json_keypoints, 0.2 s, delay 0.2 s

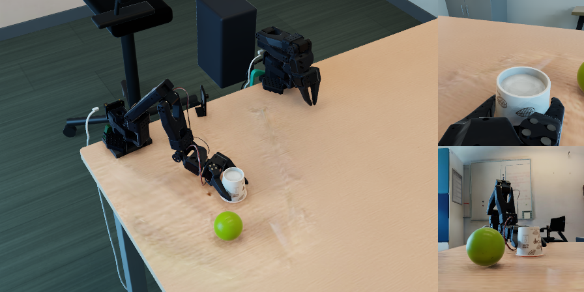R 278 132 24, 87 43 -24, 45 -90 -1, 56. Camera 1017 -431 998, -61 42 -68, 56 83 0
{"arm": {"points": [173.8, 80.3, 53.3, 260.9, 166.5, 24.2, 294.9, 98.2, 23.7]}}

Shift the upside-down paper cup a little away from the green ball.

{"arm": {"points": [167.7, 75.4, 75.9, 255.7, 160.3, 47.2, 288.5, 93.6, 46.7]}}
